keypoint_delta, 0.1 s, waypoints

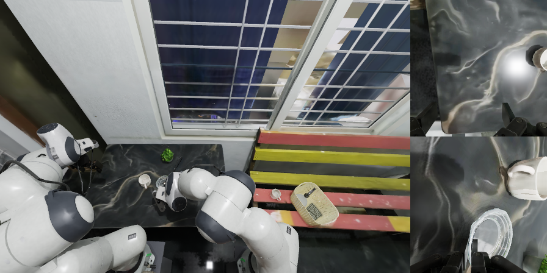R -220 1055 424, -36 77 53, -44 -64 63, 9. L -591 835 428, 1 100 0, 100 -1 -3, 87. Camera 1081, 2 77 64, 100 -3 0

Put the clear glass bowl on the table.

R499500501494492509502502497 L499500500505500500496500500
